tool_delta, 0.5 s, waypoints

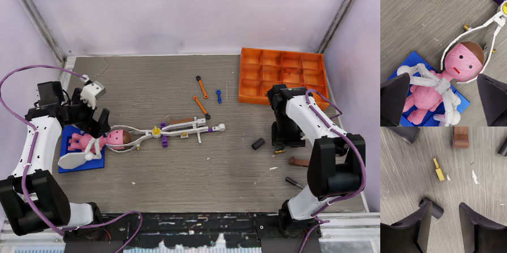R 288 876 424, 34 94 -7, -16 -2 -99, 37. L -319 809 485, 44 70 56, 78 1 -63, 89. Camera 962, -1 87 49, 100 2 0

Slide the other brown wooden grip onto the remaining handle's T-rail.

R526514529503515502501 L499500501499499499501
